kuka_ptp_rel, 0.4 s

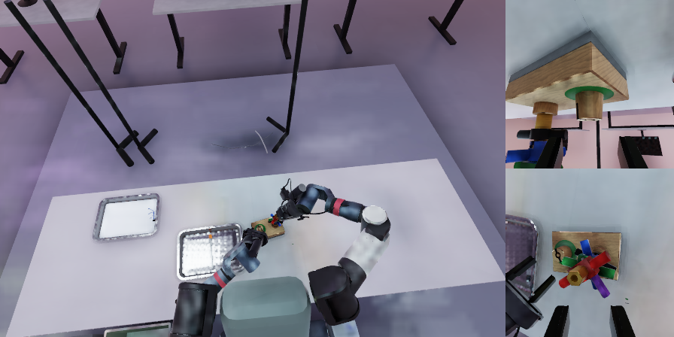R joints -82 -71 71 -104 -89 54 -49, 386 -142 203, 10 34 -94, 22 -92 -31, 33. L joints -27 17 -44 -108 -13 62 -127, 354 -13 105, 65 -28 -70, 39 92 -1, 44. Camera -94 23 1422, 53 -3 -85, -9 -100 -2

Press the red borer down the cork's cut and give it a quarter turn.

R: PTP_REL {A1 -6.01, A2 10.24, A3 -2.71, A4 6.26, A5 3.77, A6 17.68, A7 50.63}
R: GRIP(33.9)
L: PTP_REL {A1 -2.05, A2 1.98, A3 -2.11, A4 0.00, A5 0.43, A6 0.73, A7 -3.25}
L: GRIP(45.1)
